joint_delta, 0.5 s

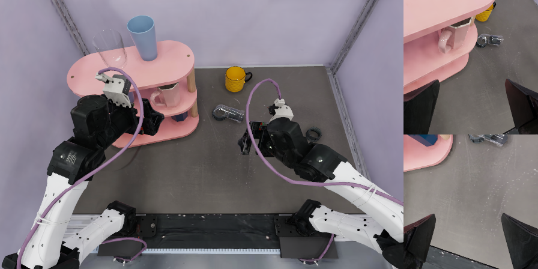R joints 47 52 53 -37 18 38, 218 -125 236, 75 34 -57, 15 -92 -36, 89. L joints -22 49 71 -42 4 -11, 246 192 361, 84 -41 -35, -35 -91 22, 88. Camera -165 10 960, 49 4 -87, 1 -100 -4

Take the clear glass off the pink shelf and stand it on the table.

L684639715479468607500
